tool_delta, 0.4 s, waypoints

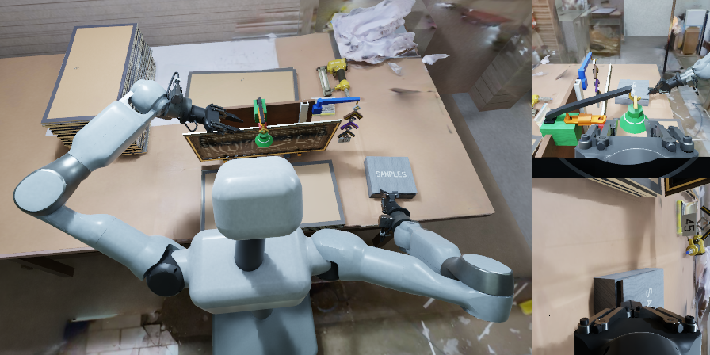R 465 1155 557, 1 57 82, 2 -82 57, 0. L -94 790 615, 86 50 8, 9 0 -100, 41. Camera 1215, -1 88 47, 100 1 0

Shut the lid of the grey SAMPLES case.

R499496503500500500500 L500500500500500500501
